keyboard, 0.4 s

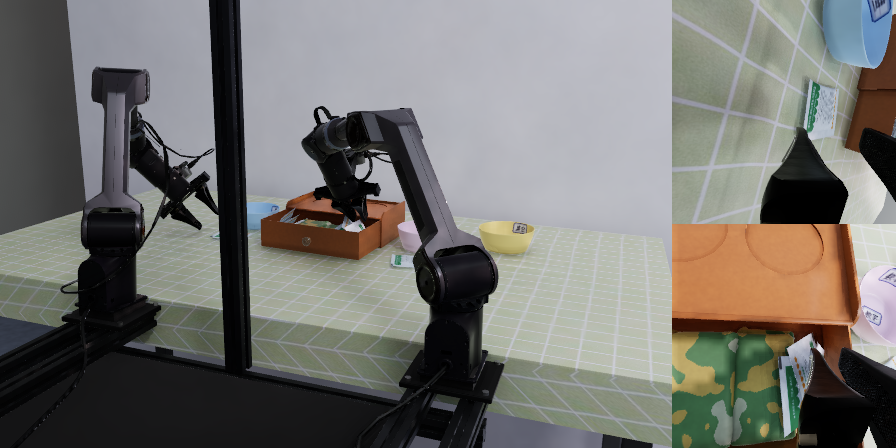R 49 338 1388, 37 80 47, 88 -16 -44, 20. L -296 367 1481, 64 75 17, 76 -64 -7, 49. Camera 419, 0 25 97, 100 0 0

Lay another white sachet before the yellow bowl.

R> f1 x1
